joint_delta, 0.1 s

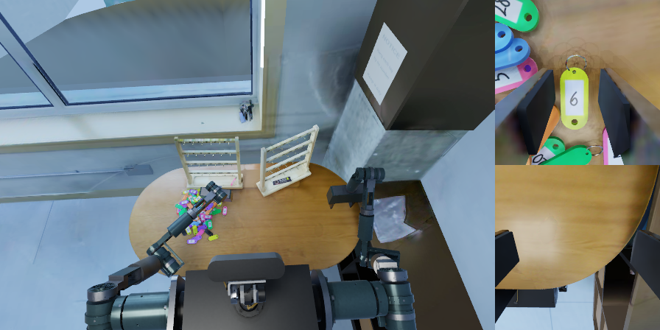R joints -71 73 101 -113 17 133 -5, 426 -426 207, 2 -1 -100, 2 -100 1, 80. L joints -117 -100 136 -63 -5 78 -37, 576 136 22, 23 -4 -97, -17 -99 0, 30. Camera -95 -11 1415, 53 -1 -85, -5 -100 -2

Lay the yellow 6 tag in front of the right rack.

R500500500500500500500499 L500501500504500495501499
